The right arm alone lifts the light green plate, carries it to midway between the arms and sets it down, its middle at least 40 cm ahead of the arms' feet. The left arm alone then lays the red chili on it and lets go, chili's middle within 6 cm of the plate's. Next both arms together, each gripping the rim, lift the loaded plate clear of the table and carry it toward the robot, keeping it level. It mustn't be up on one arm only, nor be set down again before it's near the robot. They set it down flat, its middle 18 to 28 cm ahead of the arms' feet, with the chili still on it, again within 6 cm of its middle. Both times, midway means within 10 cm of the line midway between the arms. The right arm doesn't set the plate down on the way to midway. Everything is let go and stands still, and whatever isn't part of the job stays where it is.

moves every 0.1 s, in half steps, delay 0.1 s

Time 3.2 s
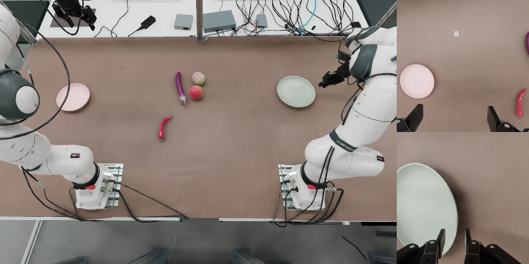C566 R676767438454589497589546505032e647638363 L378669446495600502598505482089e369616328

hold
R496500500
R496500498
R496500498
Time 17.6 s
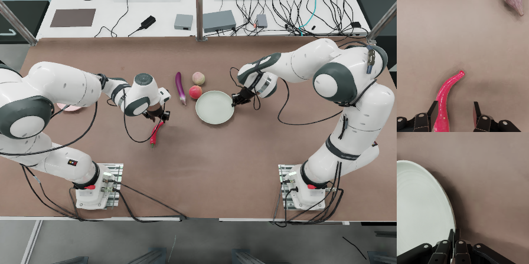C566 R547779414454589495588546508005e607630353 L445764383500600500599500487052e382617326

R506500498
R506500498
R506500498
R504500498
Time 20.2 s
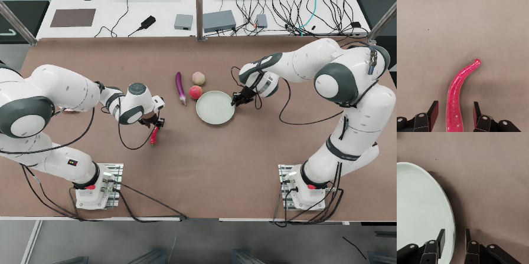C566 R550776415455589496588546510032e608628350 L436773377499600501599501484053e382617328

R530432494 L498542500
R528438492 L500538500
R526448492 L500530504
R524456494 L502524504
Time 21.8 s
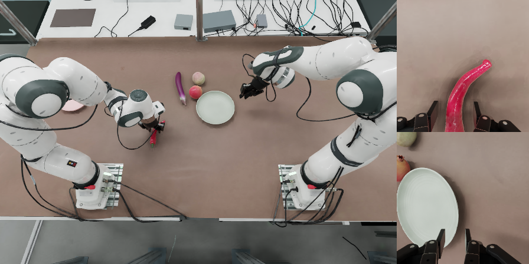C566 R558759415454589496588546510032e616620337 L435783377500600500599500484053e385622341

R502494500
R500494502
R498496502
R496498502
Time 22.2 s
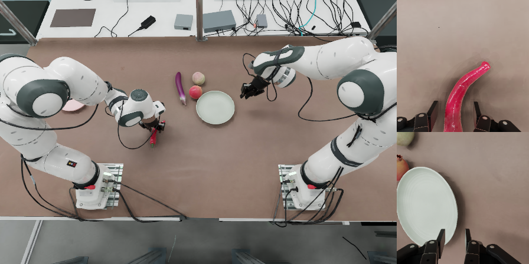C566 R559759415455589495588546509032e616620337 L436784377500600500599500484053e385622341

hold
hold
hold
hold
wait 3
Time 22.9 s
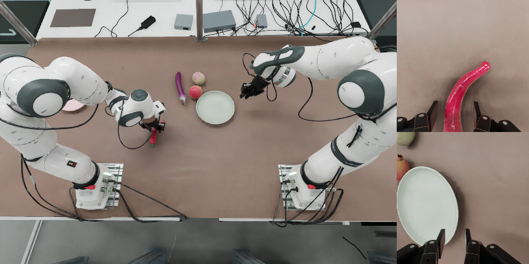C566 R558758415454589495588546509032e616620337 L436784377500600500599500484053e386622341

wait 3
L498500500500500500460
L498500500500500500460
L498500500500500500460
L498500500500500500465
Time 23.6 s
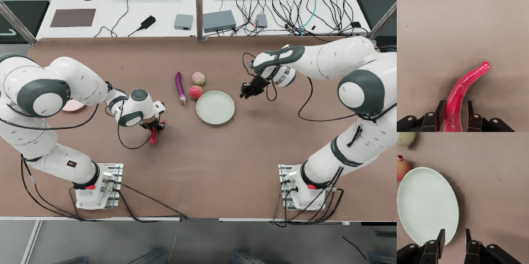C566 R558758415454589495588546509032e616620337 L436784377500600500599500484021e386622341

L498500500500500500480
L498500500500500500482
L498500500500500500482
L498500498500500500482
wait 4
L498482498
L498466498
L498436498
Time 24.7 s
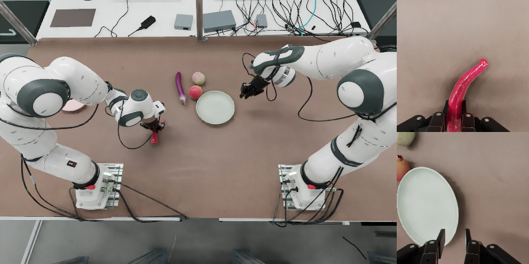C566 R558759415454589495588546509032e616620337 L436784377501600500599499485019e385621340

L496408500
L490404502
L486400502506504504490
L484408498504504504490
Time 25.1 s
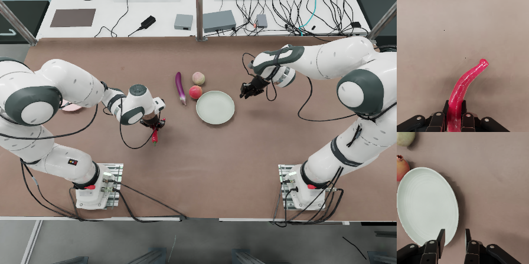C566 R558759415454589495588546509032e616620337 L438774378501600499599498485019e383618331

L484422492
L486434490
L490446488
L494460486
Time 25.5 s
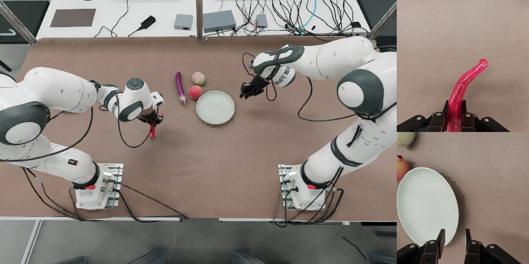C566 R558759415454589495588546509032e616620337 L436765379500600500599500485019e380616320

L496466484
L496468484
L496468484
L498464484
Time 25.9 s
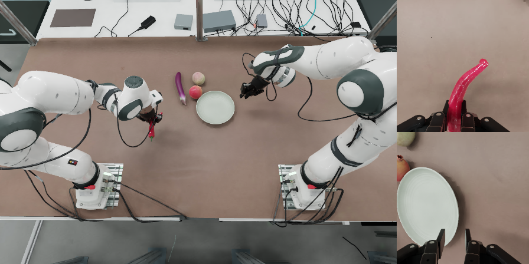C566 R558759415454589495588546509032e616620337 L436763379500600500599500485018e379615316

L498462486
L500464486
L500468486
L500474486
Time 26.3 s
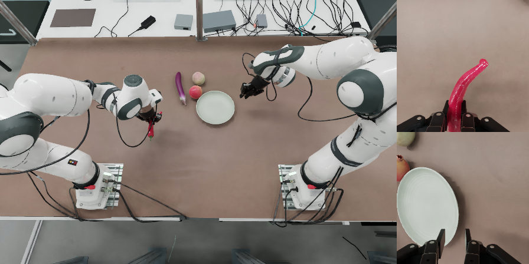C566 R558759415454589495588546509032e616620337 L436760379499600501599501485018e379615314

L500480486
L500482486
L500484486
L500484490
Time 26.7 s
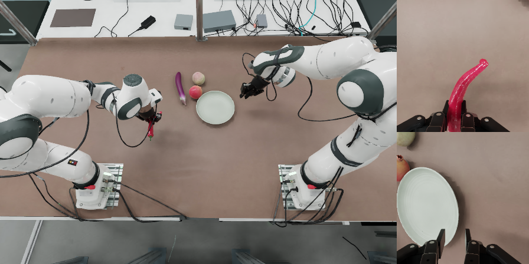C566 R558759415454589495588546509032e616620337 L436759378500600499599500484018e378615312

L498486494
L496492496
L496498498
L498504498
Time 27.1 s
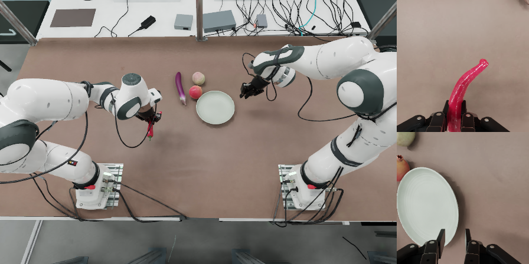C566 R558759415454589495588546509032e616620337 L436757377500600500599500484018e378614309

L500506500
L502506500
L504504502
L504504502
L504504502
L504504502
L504504502
L504504502
L524504510
L542504516
L570504529
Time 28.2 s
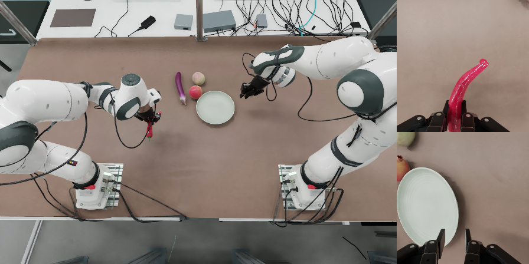C566 R558759415454589495588546509032e616620337 L436757377500600500599500484018e378615310

L590506537
L594510539
L600512541
L600514543
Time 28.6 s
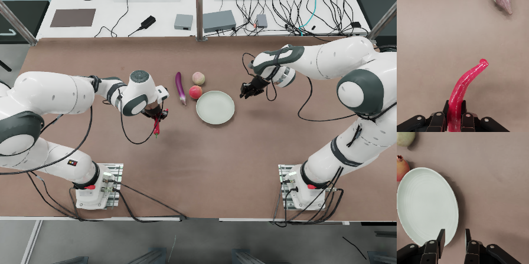C566 R558759415454589495588546509032e616620337 L448756382501600501598499483018e381616318

L600512545
L576510535
L578508535
L582506535
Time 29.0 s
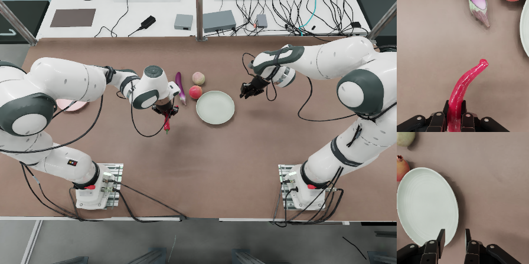C566 R558759415454589495588546509032e616620337 L459757387502600500598498483018e384618330

L592504537
L576502531
L578504535
L580506541
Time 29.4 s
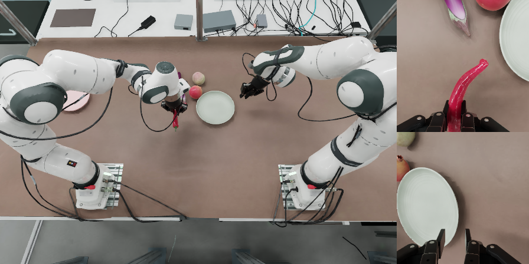C566 R558759415454589495588546509032e616620337 L471757390502600499598498482018e388622339

L588506547502496504490
L572506541
L576508541
L580506545
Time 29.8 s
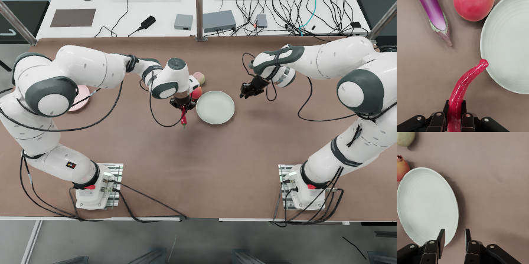C566 R558759415454589495588546509032e616620337 L481757394502600499598498483018e393627346

L588504551
L572504543
L576506545
L580506547502496504490
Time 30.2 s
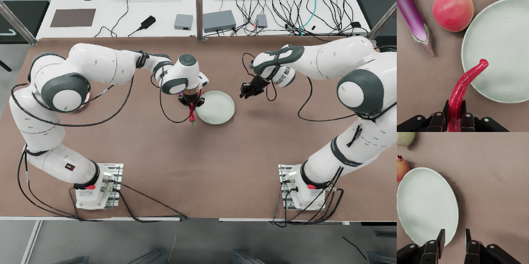C566 R558759415454589495588546509032e616620337 L492757398502600499598498482018e399633352

L590504553502496504490
L574502547502496504490
L578508549504496504490
L580514551504494504490
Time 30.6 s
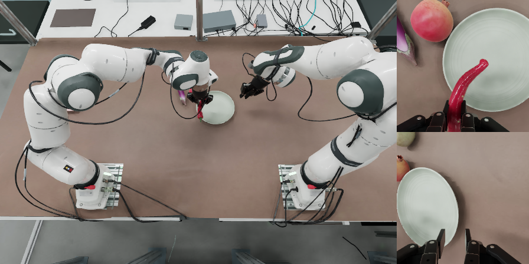C566 R558759415454589495588546509032e616620337 L503757402501600498598498482018e405640356

L588514555504494504490
L572512549504494504490
L564536544504494502490
L554558544504494502490
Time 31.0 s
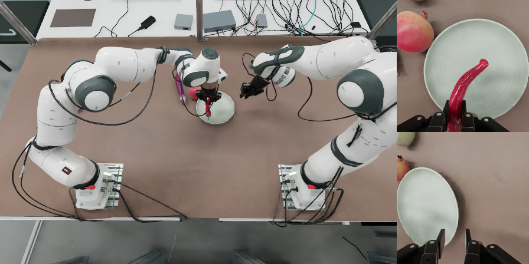C566 R558759415454589495588546509032e616620337 L513759406501600498598499481018e412649359

L550572544504494502490
L536556538504494504490
L526556532504494504490
L514548528504494502490
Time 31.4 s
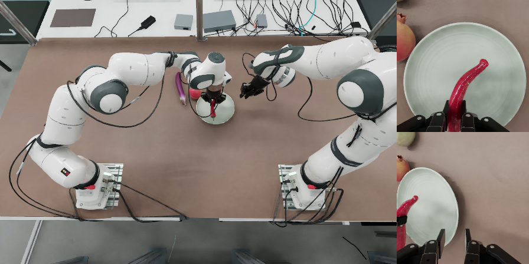C566 R558759415454589495588546509032e616620337 L519769409501600498598499481018e417658362

L506544526504494502490
L504538526506494502490
L506530526506494500490
L510526526506494500490
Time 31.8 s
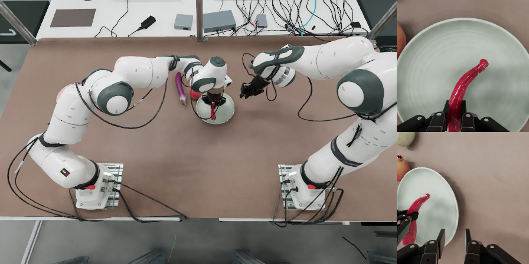C566 R558759415454589495588546509032e616620337 L518776409499600497598500482018e420662363

L510522524506494498490
L510520524508494498490
L510520524508494498490
L508520524508494500490
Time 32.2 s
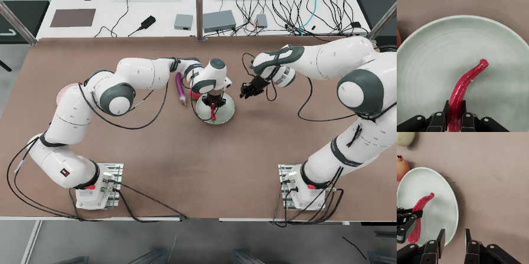C566 R558759415454589495588546509032e616620337 L518779409499600497598500482018e420664363

L508520524506494500490
L510514524506494498490
L510508524506494498490
L510504524508494498490
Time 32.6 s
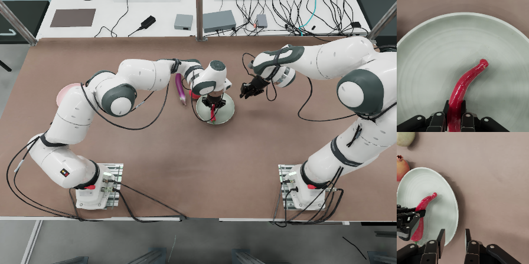C566 R558759415454589495588546509032e616620337 L518781409499600497598500482018e421666363

L508502524508494498490
L508500524508494498490
L508500524506494500490
L506502518504496500490
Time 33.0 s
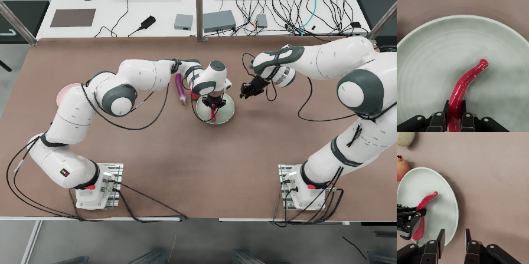C566 R558759415454589495588546509032e616620337 L519781410499600499599500483018e421666363

L506502512
L502504504
hold
hold
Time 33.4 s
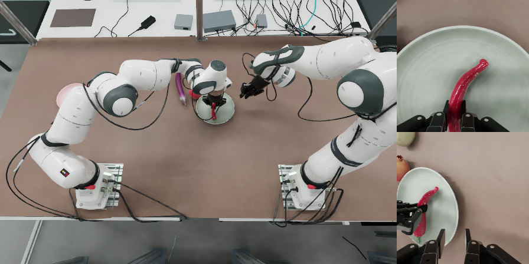C566 R558759415454589495588546509032e616620337 L519782412500600500599501484018e421667364

L500496496
L500496496
L498496496
L496498498
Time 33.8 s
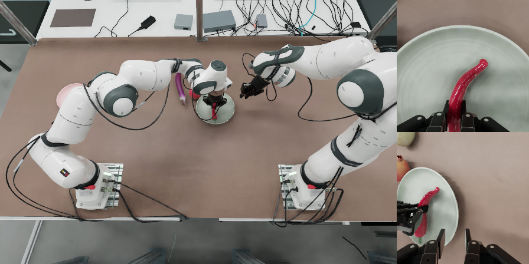C566 R558759415454589495588546509032e616620337 L520782412500600500599500484018e421668364

L494498498
L494498500
L496498500
hold
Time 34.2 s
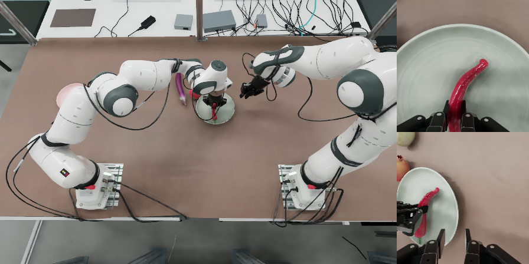C566 R558759415454589495588546509032e616620337 L520782412499600500599501484018e421668364

hold
hold
L500500500500500500529
L502500500500500500529
L502502500500500500529
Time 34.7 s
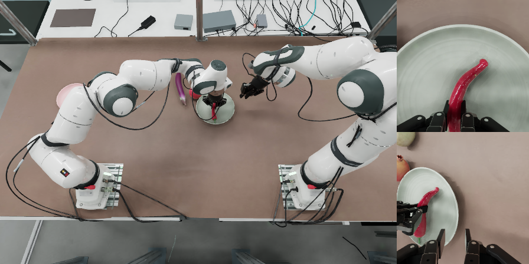C566 R558759415454589495588546509032e616620337 L520782412499600500599501484027e421668364

L502502500500500500519
L502486500500500500506
L500470500
L500442500500498492500
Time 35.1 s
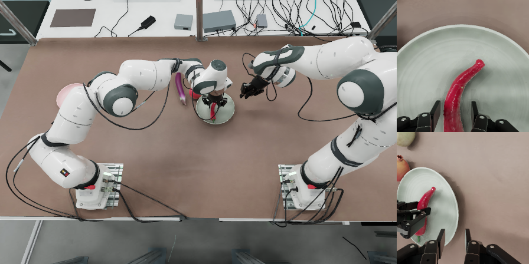C566 R558759415454589495588546509032e616620337 L520781412499600499599500484047e421667364

L496420500500496484500
L458406498498492472500
L422402493496488460500
L372436487494486454500
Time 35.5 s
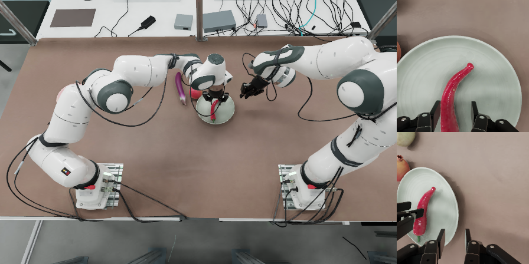C566 R558759415454589495588546509032e616620337 L522769414512599500598488487047e413659365

L332470485494486452500
L318500481496488456486
L324516477496488460486
L362518475498490468486
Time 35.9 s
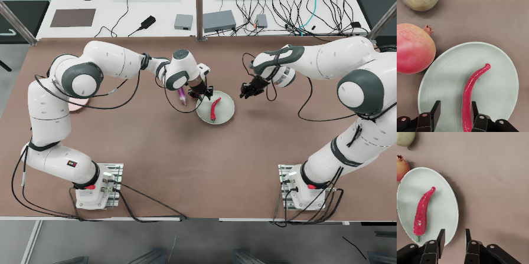C566 R558759415454589495588546509032e616620337 L502766415536593497593464494034e393645368

L398510477500490476500
L440502482500494486500
L468496486502496492500
L486492490
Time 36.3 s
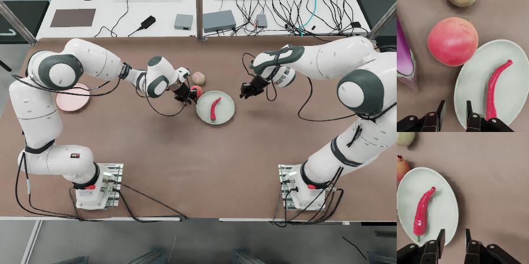C566 R558759415454589495588546509032e616620337 L490768413545589497589455498033e381642370

L492492494
L490494496
L486498500
L484498500
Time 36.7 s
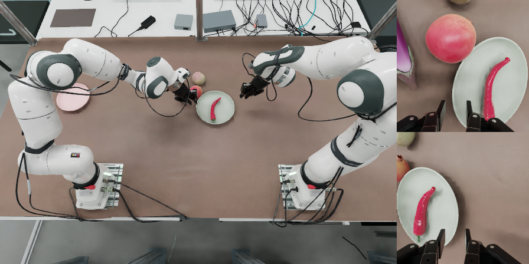C566 R558759415454589495588546509032e616620337 L491767413547588497588453498033e380641370

L484498502
L486498504
L490498504
L496500504
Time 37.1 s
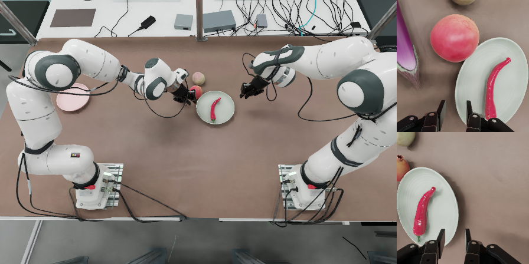C566 R558759415454589495588546509032e616620337 L489767412546589499589454498033e380640369

hold
L504504500
L506504498
L506504498
L506504498
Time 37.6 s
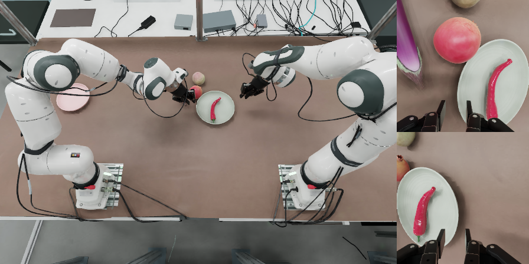C566 R558759415454589495588546509032e616620337 L488767413546589499589454498033e380639368

L506504500
L504502502
L504502502
L504502502
R492516498 L510510502
R486532498 L514520500
R472558498 L524536498
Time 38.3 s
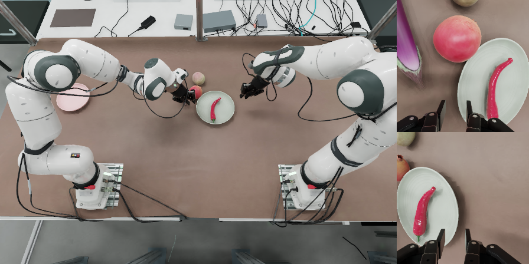C566 R558759415454589495588546509032e616620338 L488768412545589499589455497033e382639368

R464578498 L532546498
R466576502 L534544498
R466576506 L532542500
R466564512 L530538504
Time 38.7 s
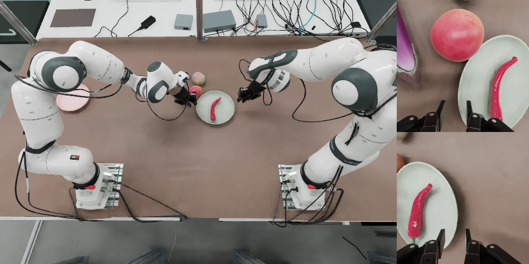C566 R555768412455589495589545509032e613623342 L491773411545589499589455497033e385642369

R466556518 L524532506
R466548518 L522528506
R470540518 L520522504
R472536516 L518520504
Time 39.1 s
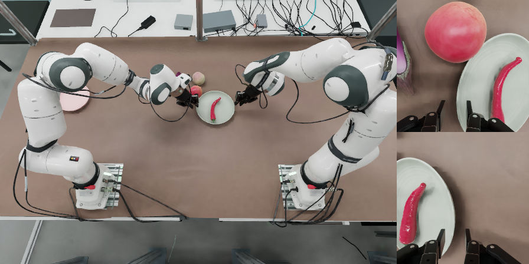C566 R552773412455589495589545509032e611626347 L493776411546589499589454497033e387645371

R474532516 L516518504
R476532516 L516518504
R476532516 L514518504
R476532514 L516520504
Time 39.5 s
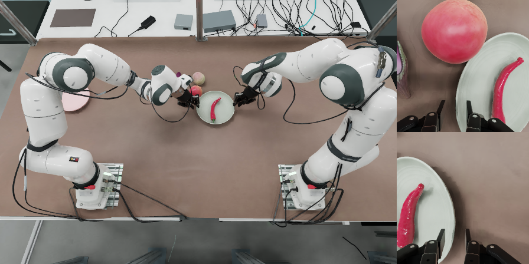C566 R551776412455589495589545509032e609627349 L494778411546589499589454497033e388646372

R478530514 L514518504
R480524514 L512514504
R482520514 L512510504
R484516516 L510508504
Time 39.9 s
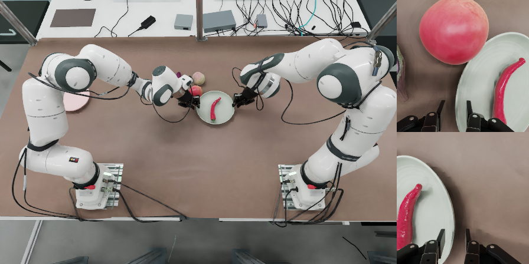C566 R550778412455589494589545509032e608628350 L495779411546589499589454497033e389647372

R486516514 L508508502
R486516514 L508508502
R488516512 L508508502
R492512510 L506506502
